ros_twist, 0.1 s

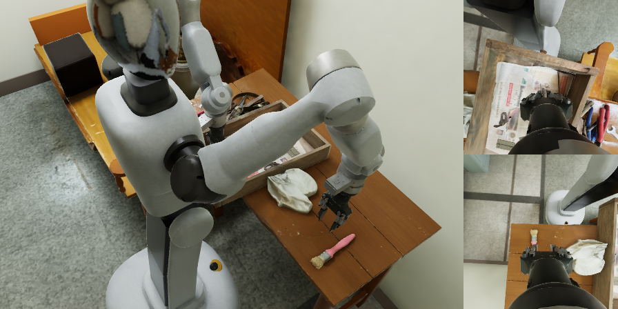R 344 -332 129, -17 0 -99, -5 100 1, 43. L 245 144 36, 0 0 -100, -23 97 -1, 14. Camera -206 -668 1130, 35 55 -76, 85 -53 0

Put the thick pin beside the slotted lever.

right_twist: {linear: {x: 0.000, y: 0.000, z: 0.000}, angular: {x: 0.00, y: 0.00, z: 0.00}}
right_gripper: {position: 0.044}
left_twist: {linear: {x: 0.001, y: 0.000, z: -0.041}, angular: {x: 0.00, y: 0.00, z: 0.00}}
left_gripper: {position: 0.014}
